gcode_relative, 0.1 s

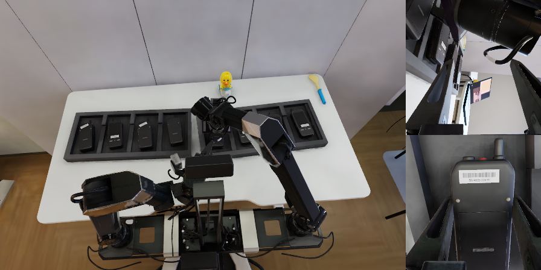R 365 -51 34, 42 -3 -91, -6 -100 0, 54. L 216 -19 147, 89 -44 -14, 12 -7 99, 59. Camera -161 11 890, 50 -1 -86, -5 -100 -2

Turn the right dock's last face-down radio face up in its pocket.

T1 G91 G1 X-1.8 Y-3.5 Z14.6 A-0.2 B0.3 C-1.3 S13.5
T2 G91 G1 X0.0 Y0.0 Z0.0 A0.0 B0.0 C0.0 S59.8
